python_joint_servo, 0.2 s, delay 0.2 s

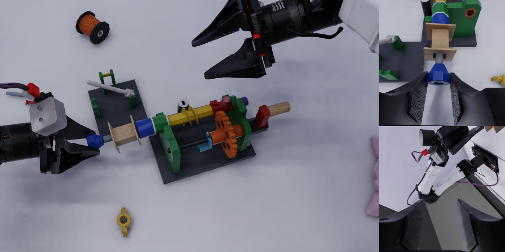R joints 14 116 108 -62 -67 49, 348 -40 273, -11 92 -37, -44 -38 -81, 45. L joints -3 87 30 20 64 36, 296 150 92, 31 -91 -27, -95 -31 -2, 30. Camera 3 12 706, 47 -5 -88, -1 -100 5
right.servo_j([0.252, 2.033, 1.876, -1.089, -1.176, 0.862])
right.gripper.move(0.045)
left.servo_j([-0.051, 1.524, 0.515, 0.350, 1.116, 0.624])
left.gripper.move(0.030)

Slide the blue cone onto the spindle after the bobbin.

right.gripper.move(0.046)
left.servo_j([-0.108, 1.551, 0.507, 0.465, 1.068, 0.555])
left.gripper.move(0.000)
